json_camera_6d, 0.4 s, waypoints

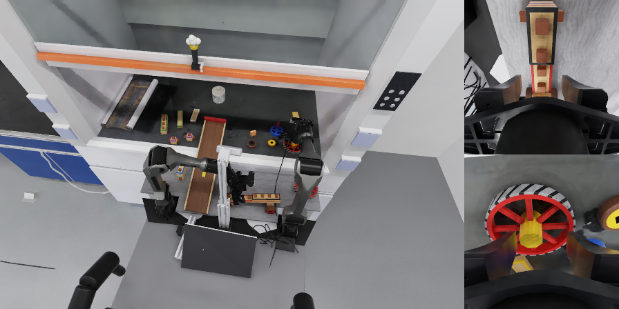R 319 -66 1324, 2 23 97, -98 -18 7, 53. L 52 189 1182, 38 60 71, 11 -79 61, 56. Camera 1108, 1 -58 -82
{"right": {"position": [0.319, -0.066, 1.324], "rotation": [-0.195, 0.954, -0.226, -0.981, -0.185, 0.066], "gripper": 0.053}, "left": {"position": [0.052, 0.189, 1.182], "rotation": [-0.919, 0.157, 0.362, 0.106, -0.785, 0.610], "gripper": 0.056}}

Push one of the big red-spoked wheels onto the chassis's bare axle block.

{"right": {"position": [0.332, -0.075, 1.315], "rotation": [-0.156, 0.969, -0.194, -0.985, -0.139, 0.101], "gripper": 0.054}, "left": {"position": [0.052, 0.188, 1.182], "rotation": [-0.919, 0.157, 0.362, 0.106, -0.785, 0.610], "gripper": 0.058}}
